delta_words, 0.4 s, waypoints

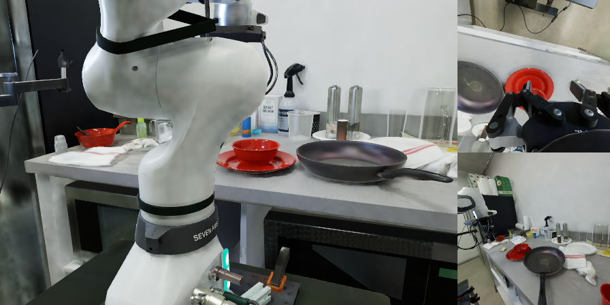R 7 84 897, -2 98 17, -99 -5 15, 76. Camera 328, 0 25 97, 100 1 0

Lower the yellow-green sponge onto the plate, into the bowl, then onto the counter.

R left 110 down 71 away 118 tipaway 1 ccw 13 tipright 1 close 1
